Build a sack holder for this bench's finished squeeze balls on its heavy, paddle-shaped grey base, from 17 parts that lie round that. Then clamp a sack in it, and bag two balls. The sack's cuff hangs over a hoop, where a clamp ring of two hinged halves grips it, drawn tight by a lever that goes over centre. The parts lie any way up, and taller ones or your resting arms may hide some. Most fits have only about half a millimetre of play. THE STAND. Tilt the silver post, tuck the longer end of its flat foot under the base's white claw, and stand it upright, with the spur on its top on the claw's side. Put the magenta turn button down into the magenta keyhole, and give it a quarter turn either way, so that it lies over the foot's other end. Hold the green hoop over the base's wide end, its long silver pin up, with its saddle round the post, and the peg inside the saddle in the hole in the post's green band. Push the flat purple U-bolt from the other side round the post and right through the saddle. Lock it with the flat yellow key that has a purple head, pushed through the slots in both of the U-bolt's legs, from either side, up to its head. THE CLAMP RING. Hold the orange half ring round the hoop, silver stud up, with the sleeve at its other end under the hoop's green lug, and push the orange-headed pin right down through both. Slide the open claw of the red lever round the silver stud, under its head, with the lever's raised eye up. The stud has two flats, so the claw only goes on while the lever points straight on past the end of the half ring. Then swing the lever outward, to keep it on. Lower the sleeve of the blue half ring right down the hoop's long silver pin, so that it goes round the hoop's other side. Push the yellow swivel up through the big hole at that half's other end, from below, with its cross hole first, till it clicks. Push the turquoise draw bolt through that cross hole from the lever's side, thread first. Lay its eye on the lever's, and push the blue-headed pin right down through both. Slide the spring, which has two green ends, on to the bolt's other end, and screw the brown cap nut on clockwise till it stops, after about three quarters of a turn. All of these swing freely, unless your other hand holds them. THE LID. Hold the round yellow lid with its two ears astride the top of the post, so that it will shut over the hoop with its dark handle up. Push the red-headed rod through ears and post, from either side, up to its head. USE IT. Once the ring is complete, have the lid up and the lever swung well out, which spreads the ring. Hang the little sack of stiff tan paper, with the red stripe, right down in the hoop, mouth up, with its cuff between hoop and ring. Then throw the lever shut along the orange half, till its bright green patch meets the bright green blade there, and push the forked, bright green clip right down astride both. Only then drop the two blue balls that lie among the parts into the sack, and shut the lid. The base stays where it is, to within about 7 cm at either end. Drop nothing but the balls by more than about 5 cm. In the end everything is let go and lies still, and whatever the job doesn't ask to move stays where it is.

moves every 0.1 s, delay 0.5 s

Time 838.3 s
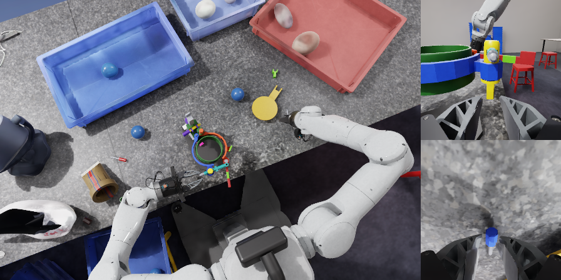C576 R591813354496593536400498494023e626696286 L488786281593514535535502406020e421735191

R499501498499499500488
R500501498499499500488
hold
hold
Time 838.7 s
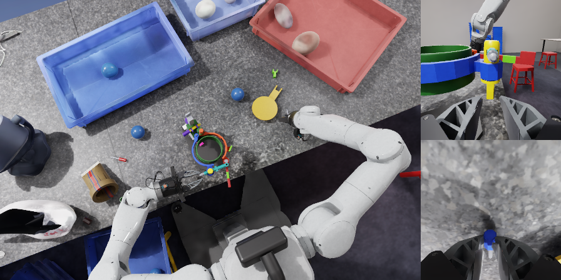C576 R591814355497593536400498495013e624696287 L488786281593514535535502406020e421735191

hold
hold
R496480496498501501490
R491460493496502502490
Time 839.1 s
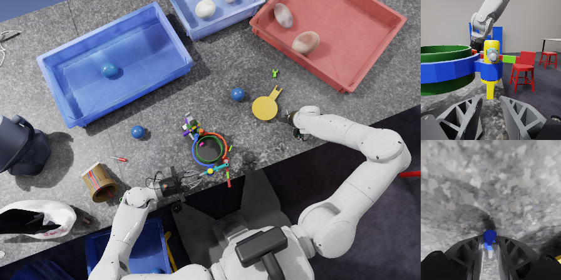C576 R591815355496593536400498494013e625695286 L488786281593514535535502406020e421735191

R479460491494504504490
R473471486491505505490
R475481485491504504490
R475482486491504504490
R474482482490504505490
R476482484491504504490
R476482484491504504490
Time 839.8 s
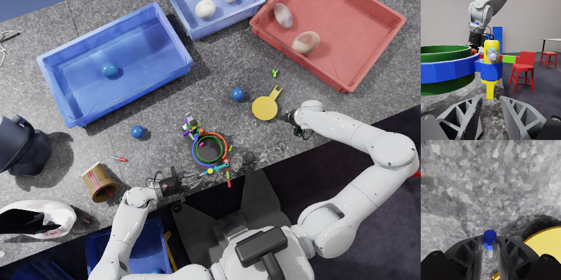C576 R586803348495597524400494501013e627691283 L488786281593514535535502406020e421735191

R474482482490504504490
R477483484491504504490
R477483485491504504490
R476482483489505504490
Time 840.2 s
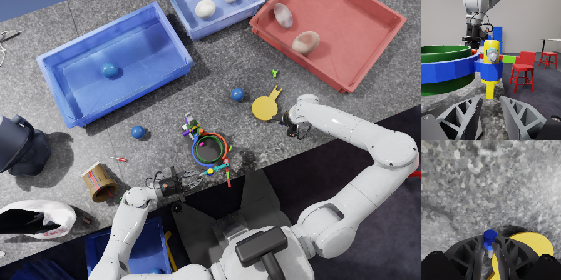C576 R576796341490599510401489510013e625687284 L488786281593514535535502406020e421735191

R478483485491504504490
R478484485491504504490
R476483481489504504490
R477484484491504503490
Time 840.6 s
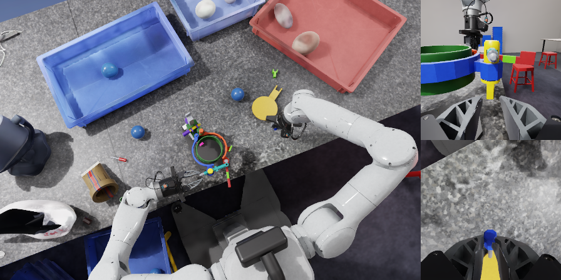C576 R567790333484599495403485519013e621684285 L488786281593514535535502406020e421735191

R478485483491504503490
R477484481489505504490
R479485483490504504490
R479485483491504504490
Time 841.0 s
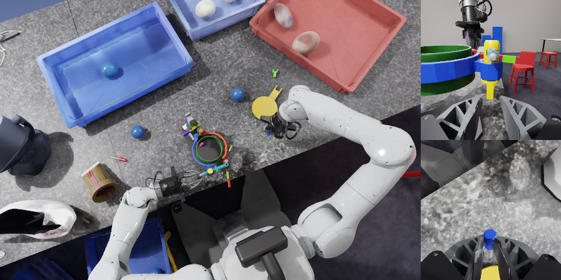C576 R557783325477595481406483529013e618681286 L488786281593514535535502406020e421735191

R476484481489505504490
R478485482490504503490
R479486482490504503490
R476484480489505504490
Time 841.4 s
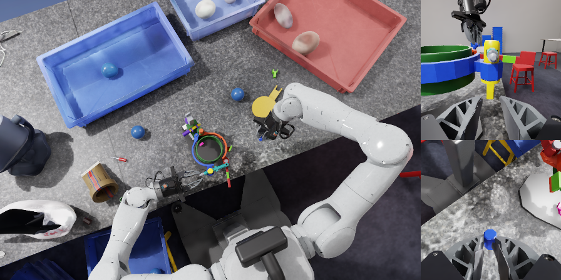C576 R549777318470591470409482537013e615679287 L488786281593514535535502406020e421735191

R478486482490504504490
R478486480490504504490
R477485478489505503490
R479486479490504503490
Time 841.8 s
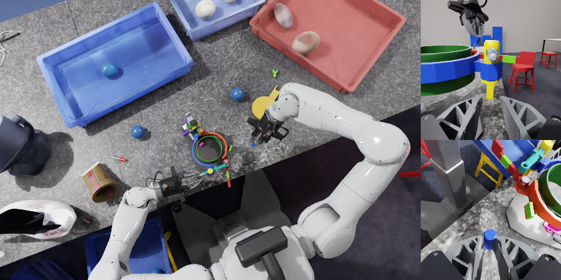C576 R539771310463583459413483546013e612678288 L488786281593514535535502406020e421735191

R480487481490503504490
R481487482490503503490
R484490484492503502490
R487492487494502502490
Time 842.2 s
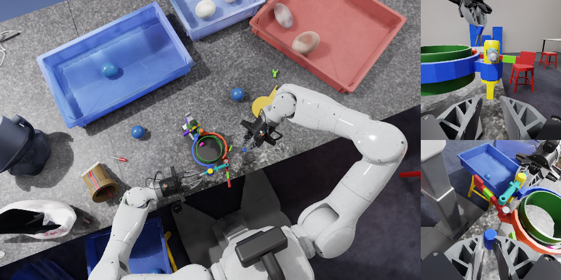C576 R528763302453572449418487556013e611678289 L488786281593514535535502406020e421735191

R491494491496501502490
R492499492497501501490
R492502492496502501490
R493503492496501501490
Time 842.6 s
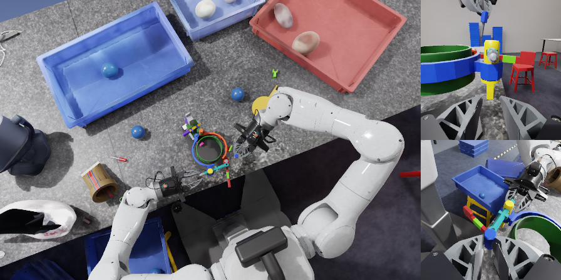C576 R521758296447564444422490562013e610679289 L488786281593514535535502406020e421735191

R494503494497501501490
R495502495
R496502495498500500490
R495501495497500501490
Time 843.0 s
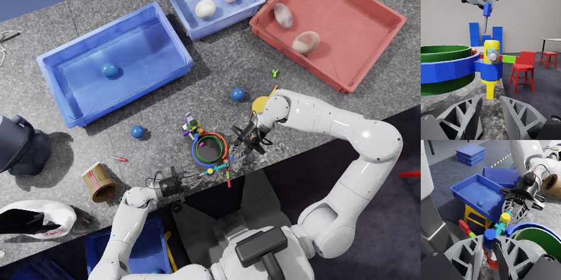C576 R517757292444559441424492564013e609679290 L488786281593514535535502406020e421735191

R495502495
R496502497498501500490
R498500498
hold
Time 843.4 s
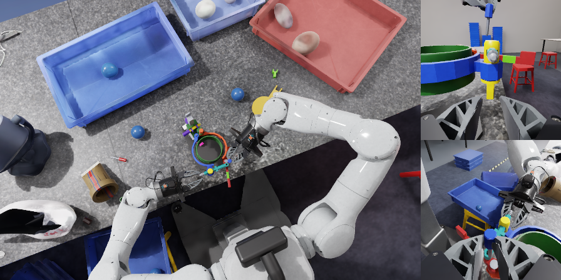C576 R515758290443556440425493566013e608680291 L488786281593514535535502406020e421735191

hold
hold
hold
R500503498
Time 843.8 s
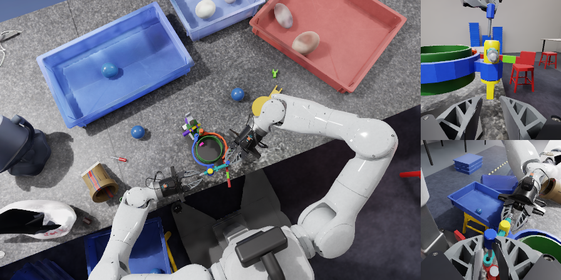C576 R514758289442554439426495567013e608681292 L488786281593514535535502406020e421735191

R500505498499501500490
R500507498498502500490
R501507498
R501505499
R501502499
hold
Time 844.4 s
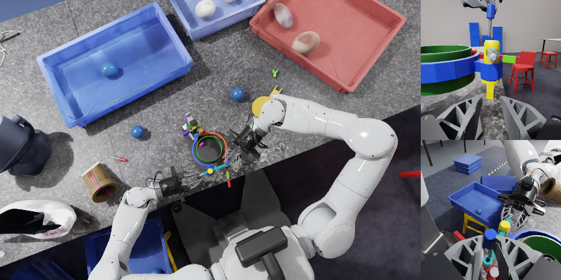C576 R514759289441554439426495567013e608681292 L488786281593514535535502406020e421735191

R501502500
R500502500
R500502500
R501502501
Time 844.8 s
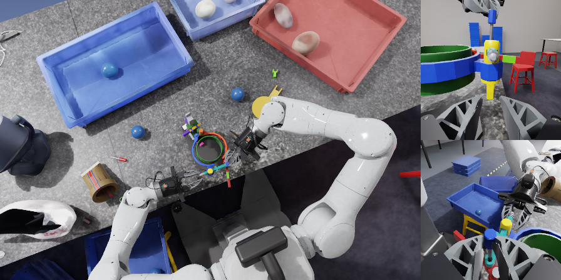C576 R514761289441553439427496568013e608682292 L488786281593514535535502406020e421735191

R501503501
R500503501
R500503501
R500503501
R500504501
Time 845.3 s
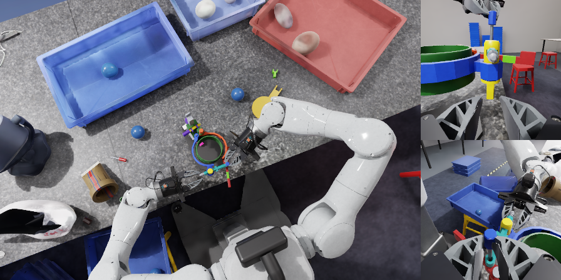C576 R514761288441553439427496568013e608683293 L488786281593514535535502406020e421735191

R501504500
R501504500
R501504500
R501504500
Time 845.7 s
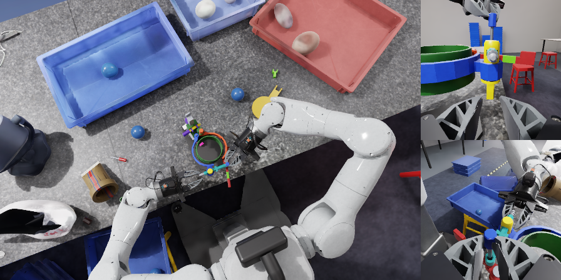C576 R514762289441553439427496568013e607683293 L488786281593514535535502406020e421735191

R500504500
R500505500
R500505501
R501505501
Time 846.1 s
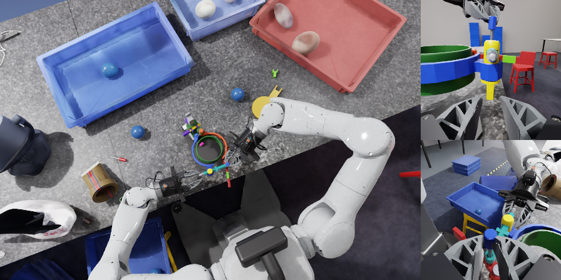C576 R514763288441553439427496568013e607683293 L488786281593514535535502406020e421735191

R501505501
R500505501
R500504501
R501502501
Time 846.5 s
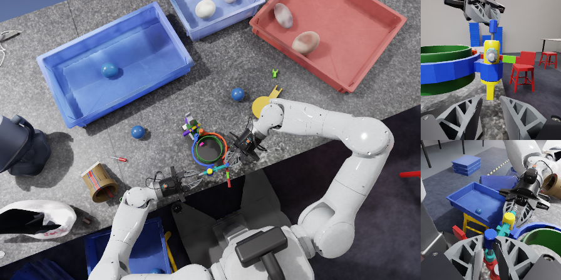C576 R514765288440553439427496568013e607684294 L488786281593514535535502406020e421735191

hold
hold
R500503501
R500506501
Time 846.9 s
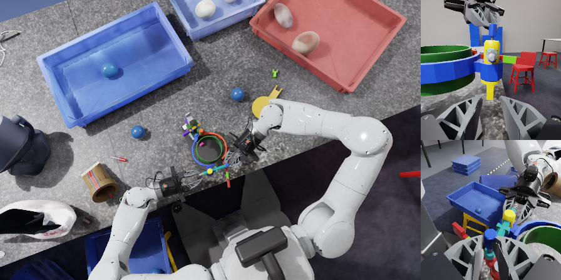C576 R514766289440553439427496568013e606685294 L488786281593514535535502406020e421735191

R500506500
R500505500
R500504501
R500504501
R500504500
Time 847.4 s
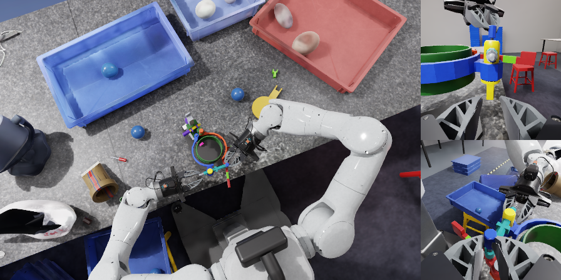C576 R514767289440553439427496568013e606685294 L488786281593514535535502406020e421735191

R500503500
hold
hold
hold
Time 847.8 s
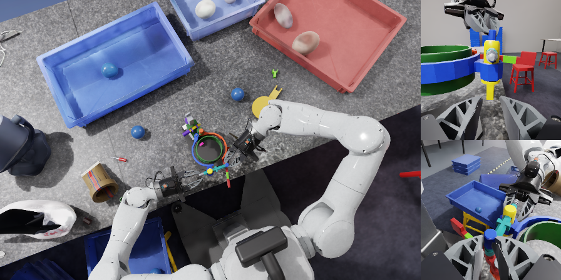C576 R514769289440553439427496568013e605686295 L488786281593514535535502406020e421735191

L498501499500499501500e500499498
L491506497498497502500e500498492
L482512493495495503500e500497485
L473518488493492505500e500494477
L463523482491489508500e500490470
L455527475488487510500e500484466
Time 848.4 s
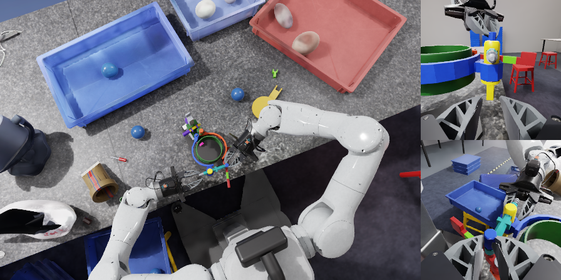C576 R514770289440553439427496568013e605686295 L488786281592515535535502407020e421734189

L447530469486486512500e501478465
L440530461484486516500e502472465
L434528453482487519500e503464467
L430523447481489522500e504457473
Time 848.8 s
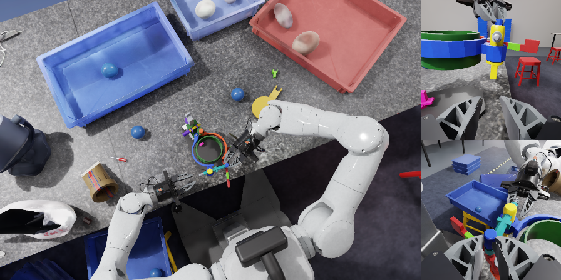C576 R514770289440553439427496568013e605686295 L477793276586526544546497411020e421731182

L427517443479491525500e505451481
L426508443479494527500e505446491
L429499445479498529500e504441504
L433491452478503530500e505442516
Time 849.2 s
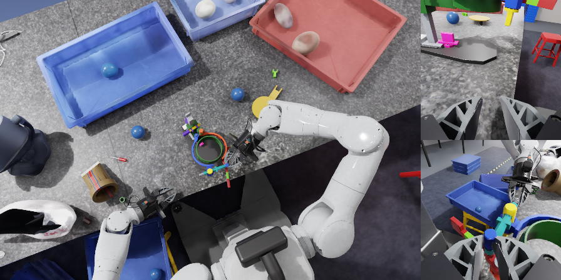C576 R514770289440553439427496568013e605686295 L455804263570550551562491422020e421722170

L438482464479507530500e505445528
L446477479480511530500e506450539
L457477493481516528500e507458548
L470479509483519525500e507466554
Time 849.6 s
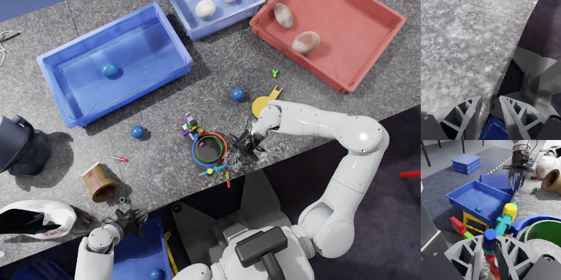C576 R514770289440553439427496568013e605686295 L419810237533588534574498433020e424699165

L482484523485521523500e508475559
L496491533487524519500e510484560
L508499538489525515500e510492558
L518506539491524512500e511499554
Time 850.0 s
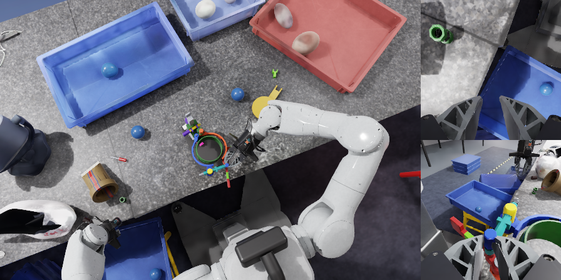C576 R514770289440553439427496568013e605686295 L395801227492600504563508423020e426678178

L525511538493522509500e511504549
L529514533495519506500e510507542
L528515526496516504500e509508533
L523513518497512502500e507507524
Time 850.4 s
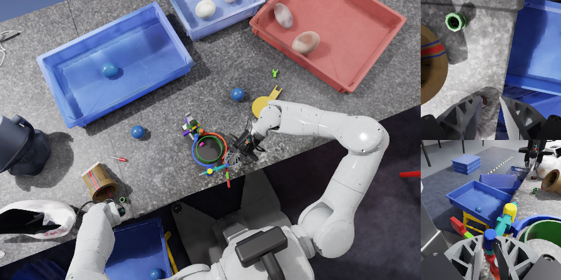C576 R514770289440553439427496568013e605686295 L389795240462592494532507406020e430670200

L515508510498507500500e504505514
L506503504e501502505
L501501501
hold
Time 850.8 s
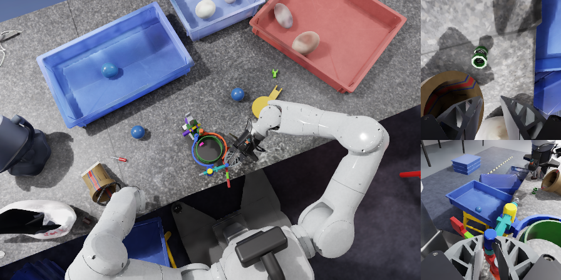C576 R514770289440553439427496568013e605686295 L398799252451587499507502400020e434671216

hold
hold
L501506500500500501519
L502510500500499501519
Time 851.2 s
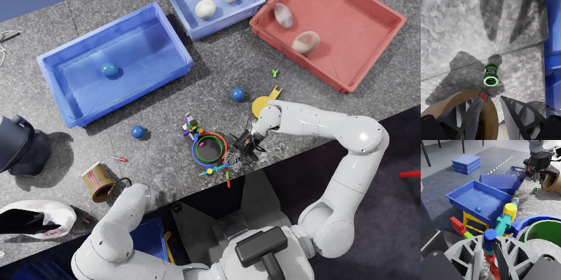C576 R514770289440553439427496568013e605686295 L403801256451587501498500400020e436672222

L502511499500499500511
L501509500
L500507500500499501500
L499506500
L498506500
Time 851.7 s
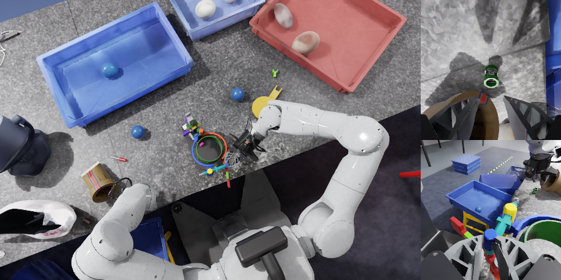C576 R514770289440553439427496568013e605686295 L403803256450587501499500400033e435673223

L497506500
L497505500
L497505500
L497504500
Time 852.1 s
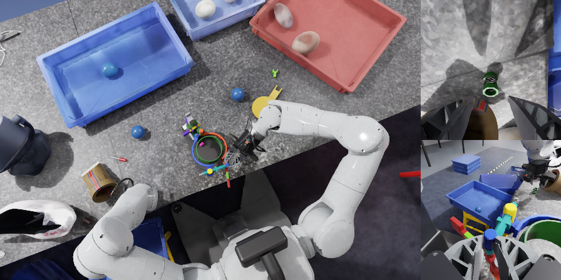C576 R514770289440553439427496568013e605686295 L403806256449586500500500400039e434677225

L498504500
L498504501
L499503500
L499503500
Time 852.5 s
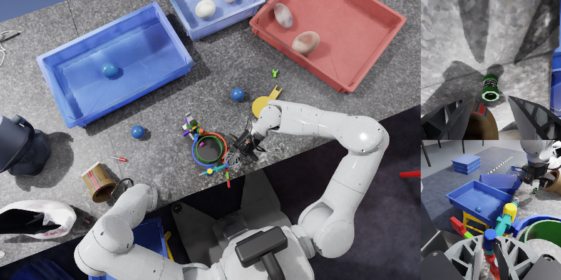C576 R514770289440553439427496568013e605686295 L402808256449586500500500400039e434679226

L498504500
L498504500
L498503500
L498503501
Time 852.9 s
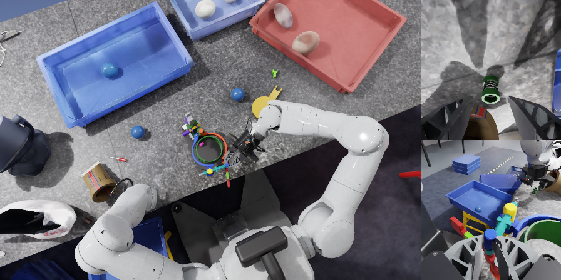C576 R514770289440553439427496568013e605686295 L401810256449586500500500400039e433680226

L498504501
L498504500
L499503500
L499502500500500500461
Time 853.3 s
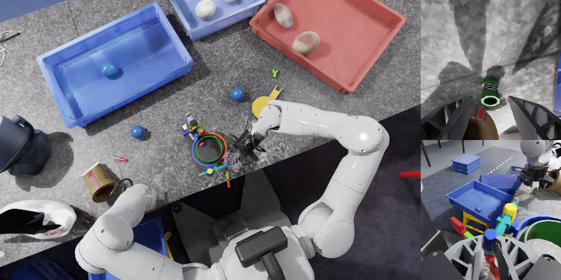C576 R514770289440553439427496568013e605686295 L401811256449586500500500400039e433681226

L500501500500500500461
L500500500500500500475
L500500500500500500480
L500500500500500500480
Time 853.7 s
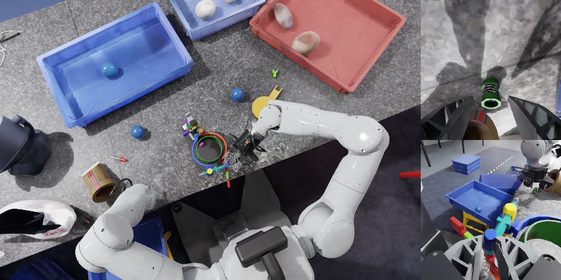C576 R514770289440553439427496568013e605686295 L400812256449586500500500400039e433682227

L500500500500500500480
hold
hold
hold
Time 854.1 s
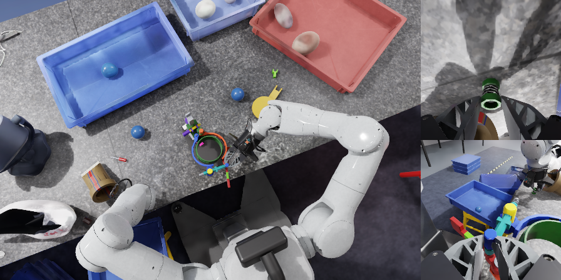C576 R514770289440553439427496568013e605686295 L400812256449586500500500400021e433682227

hold
L500494500
L500488500
L500485500
L500485500
L500484500
L499488500
L499488500
L500486499
L499484500
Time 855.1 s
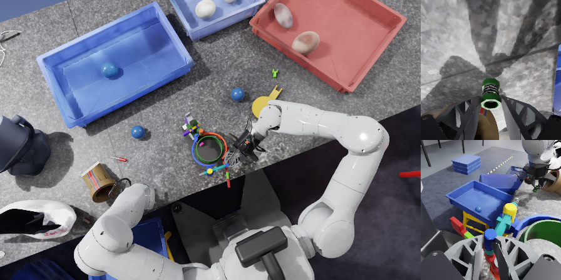C576 R514770289440553439427496568013e605686295 L400808256449586500500500400021e434679225

L499484500
L499484500
L500488500
L499494500
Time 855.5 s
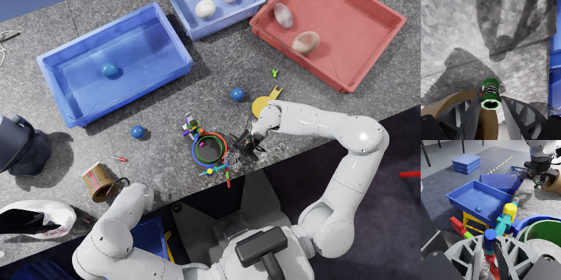C576 R514770289440553439427496568013e605686295 L400802256449586500500500400021e435674223

hold
hold
hold
L509505497500498495490e497501497
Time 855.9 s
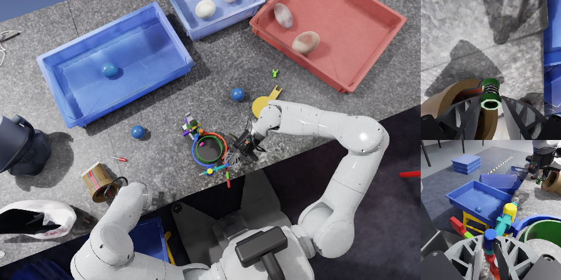C576 R514770289440553439427496568013e605686295 L400797256449586500500500400021e437670221

L535518494500494483490e490506490
L566528495501490469490e482513482
L588524502503488460490e478517476
L591509511505489458490e479519474
L577495517506492464490e483517477
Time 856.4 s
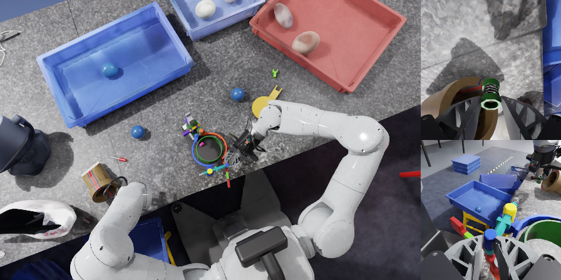C576 R514770289440553439427496568013e605686295 L401797256451587499501500400021e435670218

L548492515505496478490e489512485
L518496507502498491490e495506494
L504499502
hold
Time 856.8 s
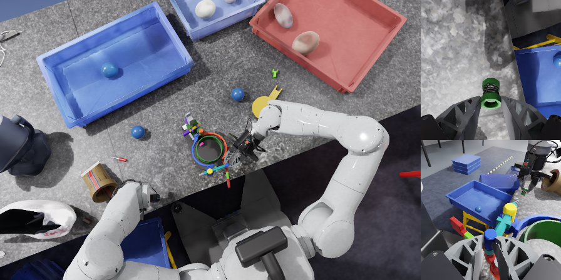C576 R514770289440553439427496568013e605686295 L435806255504600498516498401021e430675212

hold
hold
L511498503501499495490e498502497
L536488511505497483490e494508491
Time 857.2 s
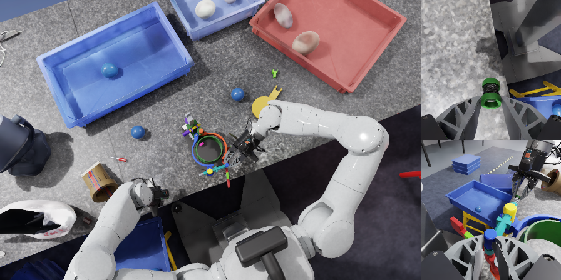C576 R514770289440553439427496568013e605686295 L447804259523597503519498402021e426679207

L560472522509495469490e491513484
L568453532513493461490e489518481
L557441537517493461490e489519479
L539441533517494468490e492517481
L519459521511495480490e495511487
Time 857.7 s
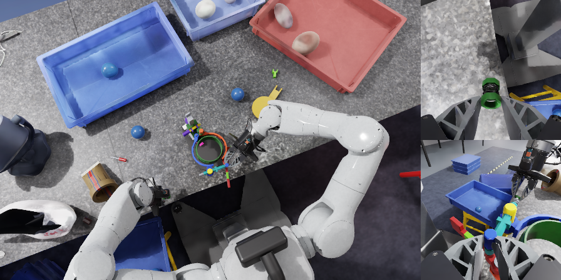C576 R514770289440553439427496568013e605686295 L451802260530595505520498402021e425680206

L506483508505498492490e498504494
L501497501
hold
hold
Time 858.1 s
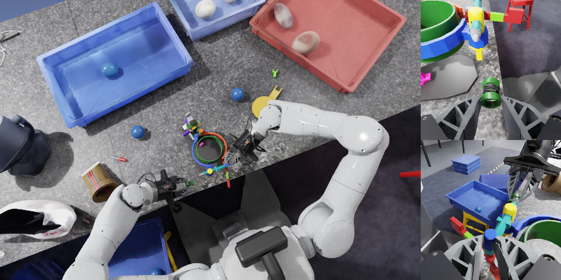C576 R514770289440553439427496568013e605686295 L478779275576558528531506405021e421686199

hold
L503501502500499501490
L505502503500498502490
L505501500
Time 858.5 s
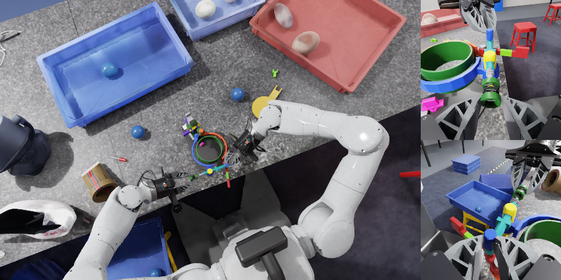C576 R514770289440553439427496568013e605686295 L480774277580551532533508406021e420688196

L503500499
hold
L502501501
L504501501
L505500501
L505500501
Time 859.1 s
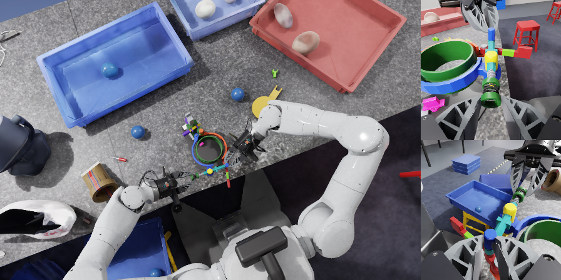C576 R514770289440553439427496568013e605686295 L481775278578552534535508407021e420688196

L505500502
L506500502
L504500501
L504500500
